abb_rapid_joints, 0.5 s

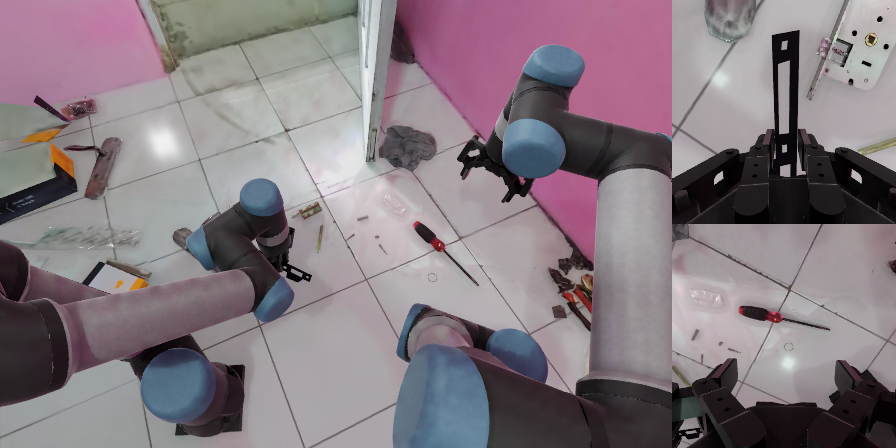R joints -205 -116 116 -90 -89 18, 332 -307 314, -1 2 -100, -68 -74 -1, 85. L joints -232 -100 144 -134 -90 -112, 296 144 84, 0 -1 -100, 87 -50 0, 21. Camera -122 30 956, 51 -3 -86, -6 -100 0
T_ROB_R: MoveAbsJ [-205.1,-116.1,116.5,-89.6,-89.0,17.6], vmax, fine, tool0;
T_ROB_R: g_MoveTo 85.0;
T_ROB_L: MoveAbsJ [-231.9,-100.3,143.9,-133.9,-90.2,-112.1], vmax, fine, tool0;
T_ROB_L: g_MoveTo 21.2;

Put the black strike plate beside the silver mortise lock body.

T_ROB_L: MoveAbsJ [-231.9,-89.5,148.8,-149.4,-90.2,-112.1], vmax, fine, tool0;
T_ROB_L: g_MoveTo 0.0;
